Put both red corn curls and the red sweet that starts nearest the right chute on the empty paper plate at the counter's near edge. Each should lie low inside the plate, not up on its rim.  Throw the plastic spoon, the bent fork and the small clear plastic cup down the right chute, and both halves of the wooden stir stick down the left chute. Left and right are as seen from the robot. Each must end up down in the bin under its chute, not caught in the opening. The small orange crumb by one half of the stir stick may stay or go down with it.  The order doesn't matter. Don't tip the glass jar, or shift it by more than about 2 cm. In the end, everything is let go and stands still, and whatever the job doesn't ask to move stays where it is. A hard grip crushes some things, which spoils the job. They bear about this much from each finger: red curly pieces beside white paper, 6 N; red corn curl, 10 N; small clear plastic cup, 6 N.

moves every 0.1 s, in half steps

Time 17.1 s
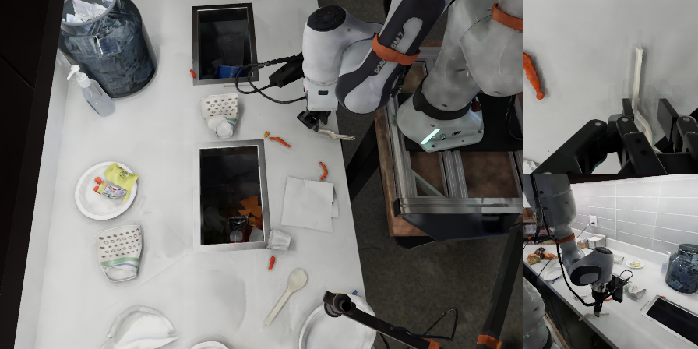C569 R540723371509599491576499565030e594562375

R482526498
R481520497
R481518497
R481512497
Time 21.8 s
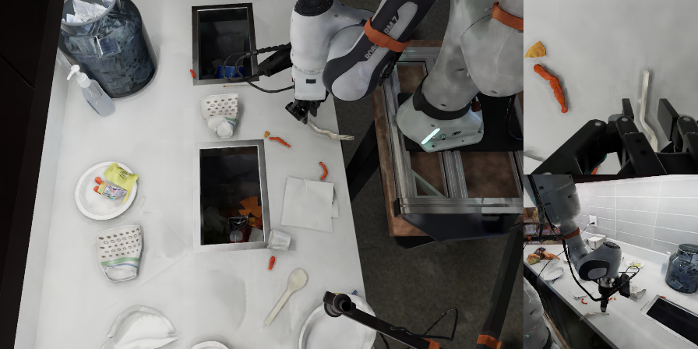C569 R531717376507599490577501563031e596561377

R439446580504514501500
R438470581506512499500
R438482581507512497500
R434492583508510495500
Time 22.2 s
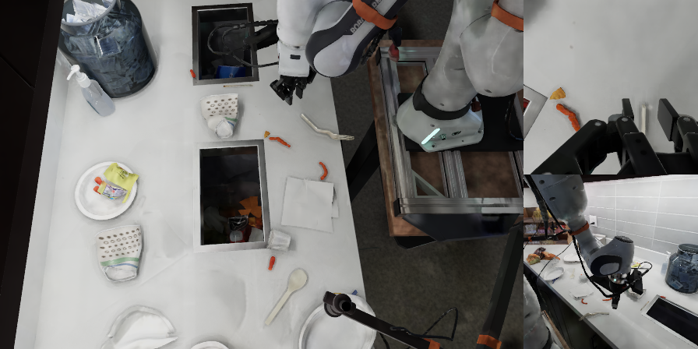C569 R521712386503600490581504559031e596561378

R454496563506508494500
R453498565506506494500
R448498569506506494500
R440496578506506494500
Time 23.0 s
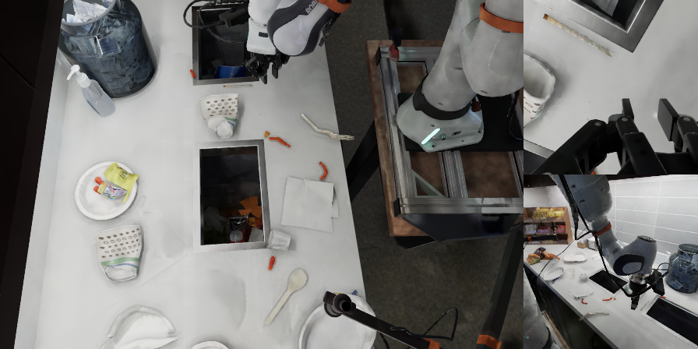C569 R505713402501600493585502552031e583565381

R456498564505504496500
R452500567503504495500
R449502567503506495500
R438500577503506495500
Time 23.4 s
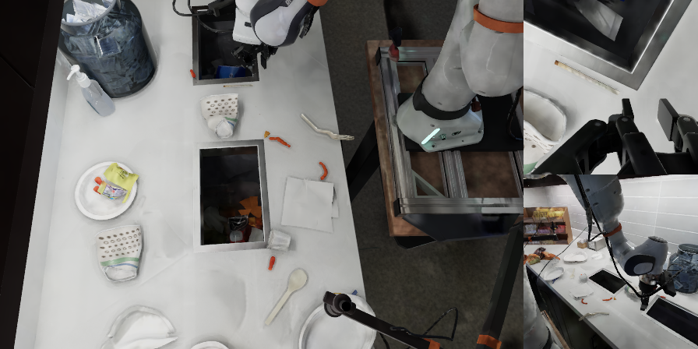C569 R498714410501600495587502549031e576567383

R452500562503506495500
R451502564503506495500
R448504566502506497500
R439502575502508497500
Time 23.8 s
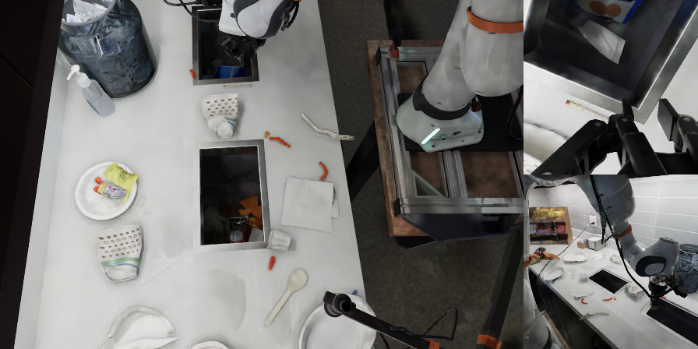C569 R490715419500600497588501547031e570571385

R454500560501506496500
R450502563501506496500
R444502564501508496500
R438502570501508498500
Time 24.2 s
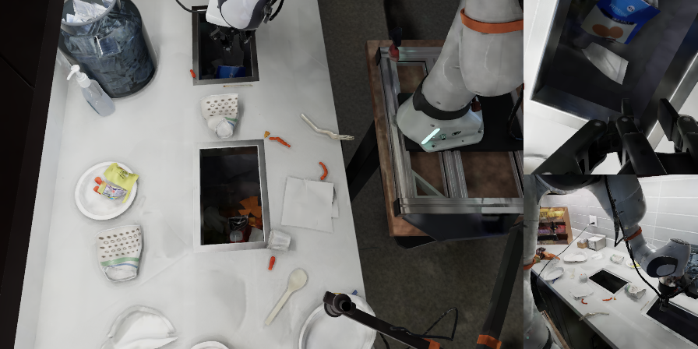C569 R483716427500600499590501544031e563575388

R450500558499508497500
R453500553499508497500
R458500549499508497500
R459496545499508497500
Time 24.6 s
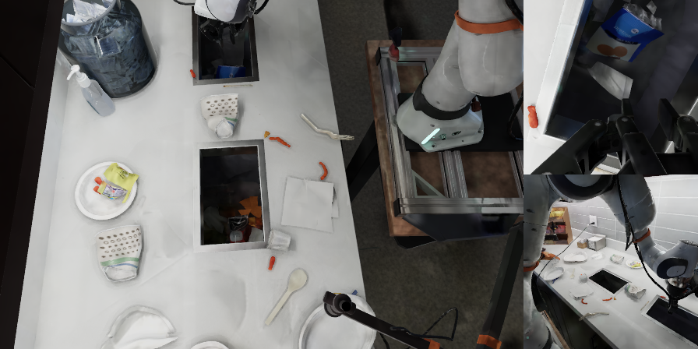C569 R476718434499600500591501542031e558580390

R464496541499508497500e481524529
R469494537499506497500e484520528
R475494531499506497500
R481492529501506496500
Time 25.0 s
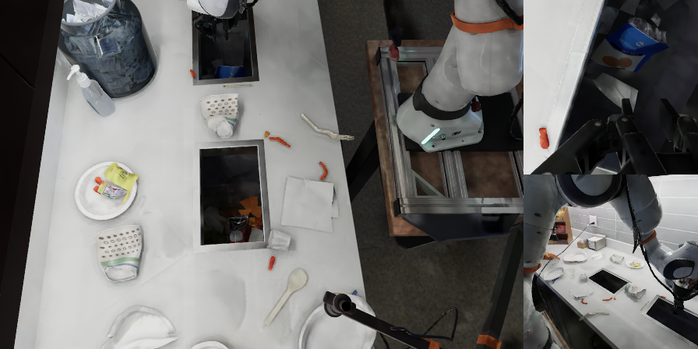C569 R472719439498600500591501541031e555583393

R485490523501506496500
R486490522501506496500
R488490523499506494500
R489490521499506494500
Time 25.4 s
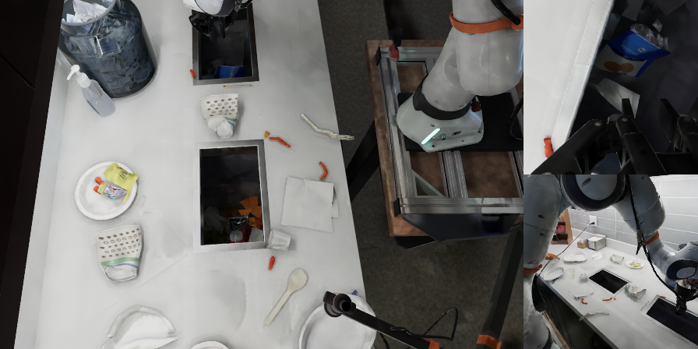C569 R469719441499600500591501541031e554584394

R492490519499504494500
R496488514501504496500
R498488511
R502486508
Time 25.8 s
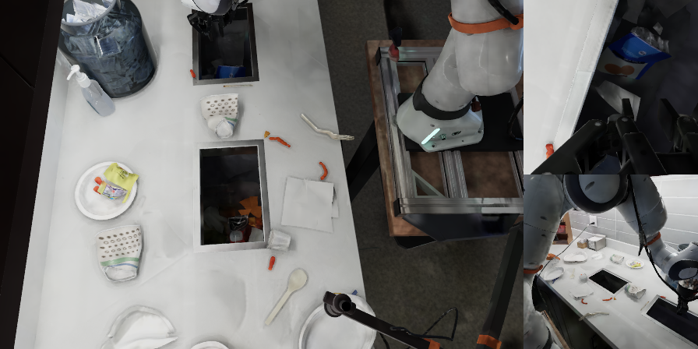C569 R468720442499600500591501540031e553585394

R502486508
R502486508
R502486508
R503490507
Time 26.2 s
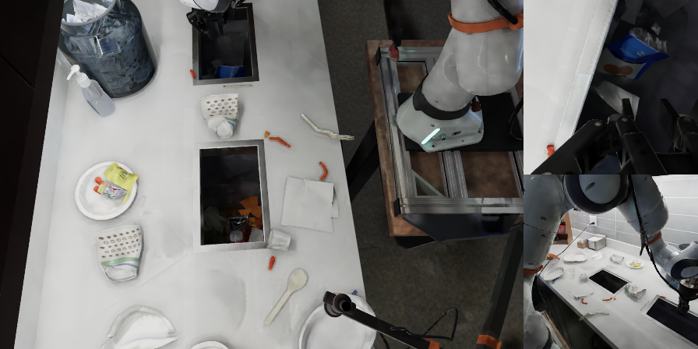C569 R468718443500600500592500539031e553585395

R503492502
R503496499
R502498497
R502498497
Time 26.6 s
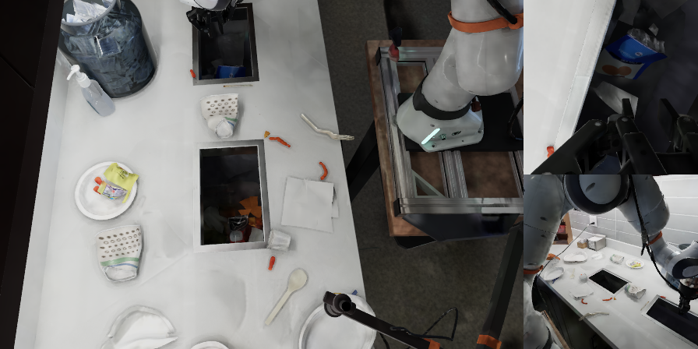C569 R468718443501600501592499539031e553585395

R502498497
R504498498
R504498498
R504498498
R504498498
R504498498
R504498498
R517496485499516502500
R528494471501532503500
R540492457501546503500
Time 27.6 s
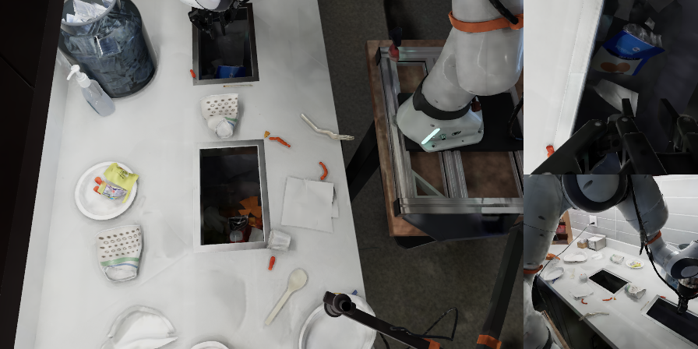C569 R471718441502600500595498531031e554584394

R542490451502552504500
R543490449504556505500
R543492449506556506500
R543492452505558508500
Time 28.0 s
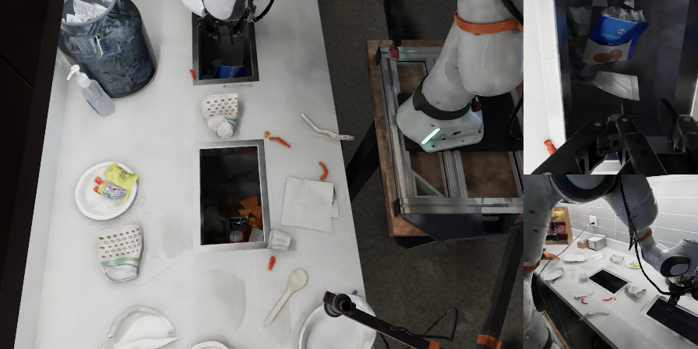C569 R477717434503600501600497505031e558579390

R543492452505558508500
R544490455505558508500
R541488455503558509500
R541488455503558509500
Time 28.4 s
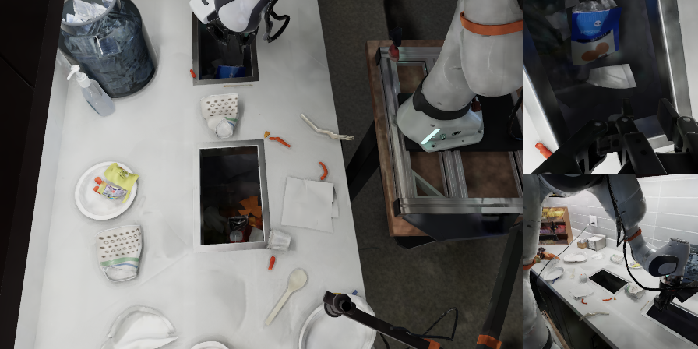C569 R484716426503600502597497477031e563575385

R539488454503558509500
R539488454503558509500
R538488456505558508500
R537488457506558509500
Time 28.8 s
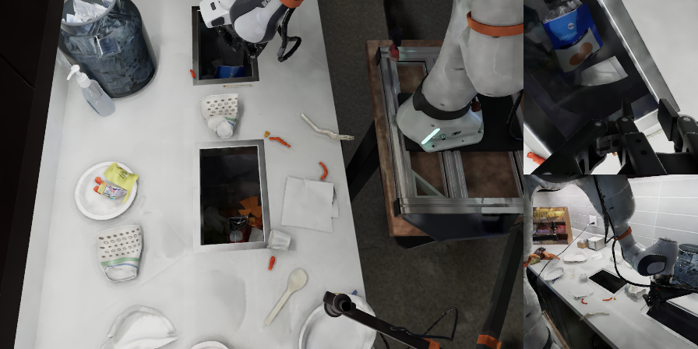C569 R491716419503600502587498450031e568572382

R539488458506558509500
R538488460506556509500
R538486460506556509500
R538486460506556509500
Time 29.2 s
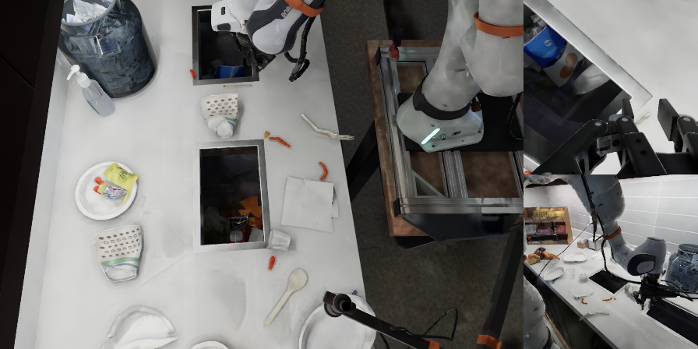C569 R498715412504600504569500428031e573568379

R537486462506556509500
R536486459506556509500
R535488461506556509500
R534488458503556509500
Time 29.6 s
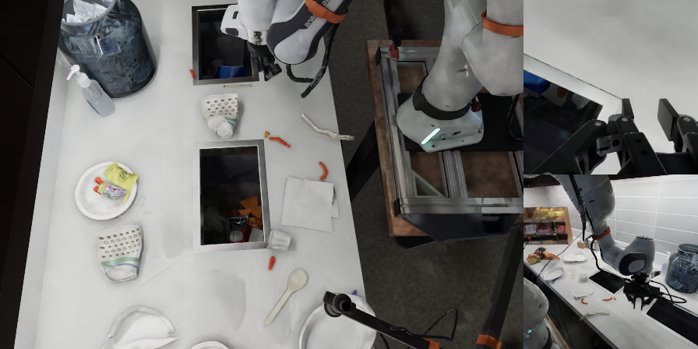C569 R505715405505600506547503412031e579566379

R534488458503556509500
R533488460503556509500
R533490460503556509500
R532490459503558509500
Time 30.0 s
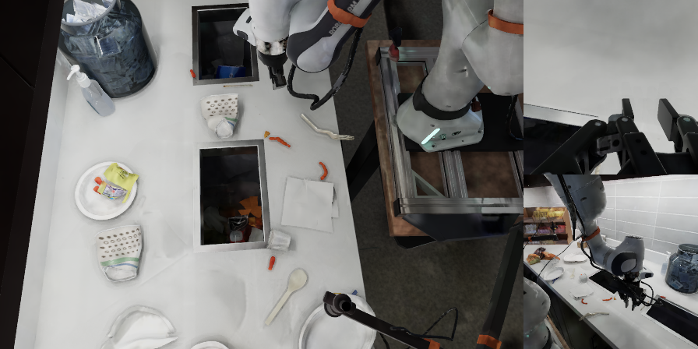C569 R512714398506600506520505402031e585564379

R531490456503558509500
R531492456503558509500
R530492453502556511500
R532492451502556511500
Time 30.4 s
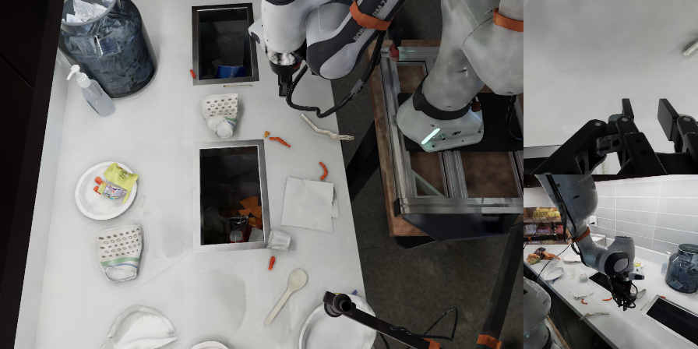C569 R518714392507599507492508401031e591562380

R530492450502556511500
R530492450502556508500
R529492452502556508500
R530492453502556508500
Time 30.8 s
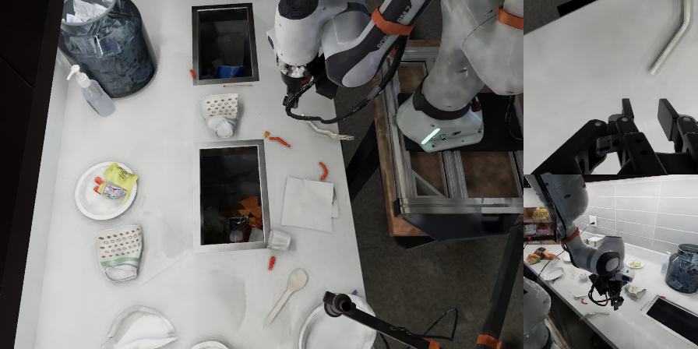C569 R525714384507599507465509407031e596561380

R531492456502556508500
R533492457502558508500
R534490458502558508500
R533490460501558506500
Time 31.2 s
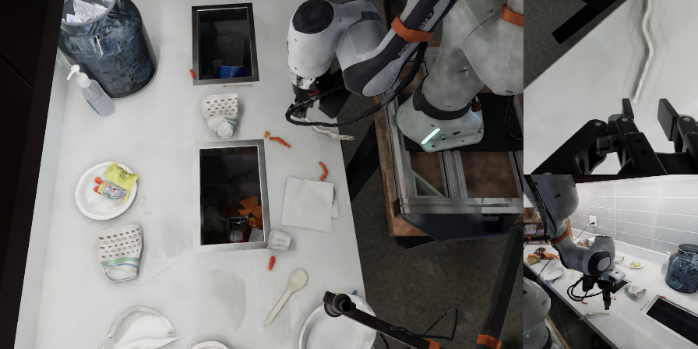C569 R531714376508599507440510421031e601561380

R534490458501558506500
R522510474499542504500
R511528486499526504500
R499538497498514503500
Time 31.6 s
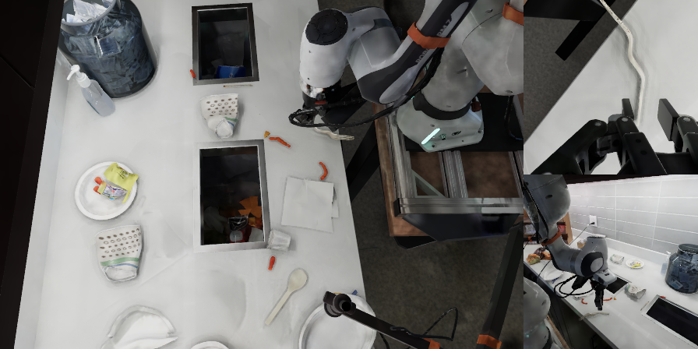C569 R536715372508599507427510433031e604560380

R492544502498508503500
R488538504498506503500
R486536503
R484534502
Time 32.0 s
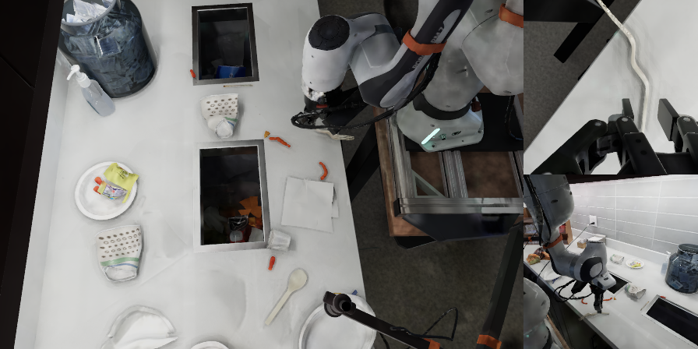C569 R537719372507600506426510434031e599561378

R484532502
R483532504
R483526504
R483526504
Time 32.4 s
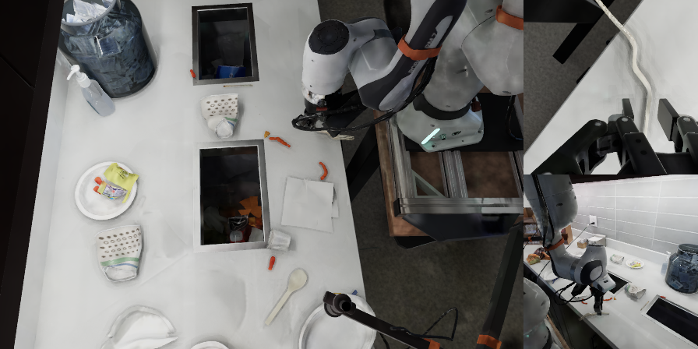C569 R538722372507600506426510434031e595561377

R482528502
R479522503
R479518503
R479514503
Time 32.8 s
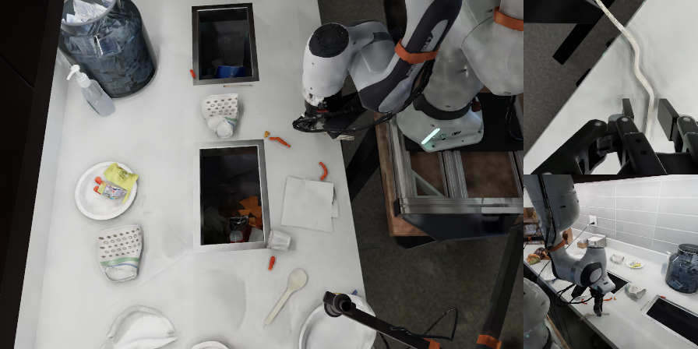C569 R538724372507600506426510434031e592562376

R476510504
R476510504
R481510504
R487508501
